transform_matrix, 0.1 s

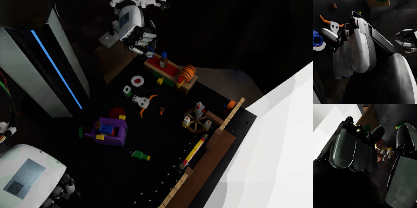R 429 -281 215, -1 42 -91, -100 -2 0, 23, tips 38 96 69, 40 48 74, 24 75 5, 40 72 -8, 55 71 -20. L 319 175 127, 37 6 -93, 46 -88 12, 14, tips 19 -92 79, 18 -51 80, 14 -73 18, 31 -74 7, 48 -74 -3. Camera 628 -214 665, -28 38 -88, 80 59 0
right matrix: 0.021 -1.000 -0.006 0.429 -0.907 -0.022 0.420 -0.281 -0.420 -0.004 -0.908 0.215; gripper: 0.023; thumb: 0.038 0.096 0.069; index: 0.040 0.048 0.074; middle: 0.024 0.075 0.005; ring: 0.040 0.072 -0.008; little: 0.055 0.071 -0.020
left matrix: 0.810 0.458 0.367 0.319 0.469 -0.881 0.064 0.175 0.353 0.121 -0.928 0.127; gripper: 0.014; thumb: 0.019 -0.092 0.079; index: 0.018 -0.051 0.080; middle: 0.014 -0.073 0.018; ring: 0.031 -0.074 0.007; little: 0.048 -0.074 -0.003

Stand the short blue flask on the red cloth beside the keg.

right matrix: 0.021 -1.000 -0.005 0.429 -0.907 -0.021 0.421 -0.280 -0.421 -0.004 -0.907 0.216; gripper: 0.028; thumb: 0.038 0.095 0.069
left matrix: 0.825 0.342 0.451 0.348 0.395 -0.918 -0.025 0.167 0.405 0.198 -0.892 0.151; gripper: 0.000
